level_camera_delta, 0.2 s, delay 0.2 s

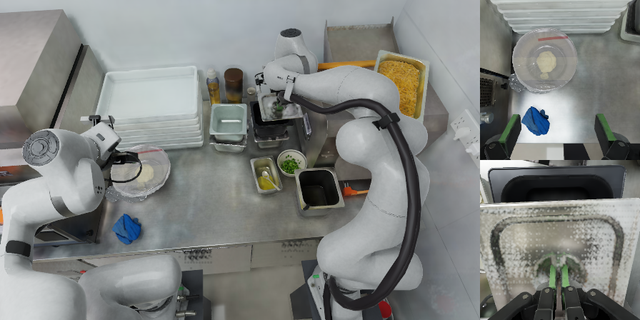R 156 870 818, 0 100 0, -11 0 99, 9. L -389 704 439, -4 89 46, 100 1 8, 91. Camera 1099, -2 85 53, 100 2 0

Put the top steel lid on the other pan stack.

R473513497500501500491
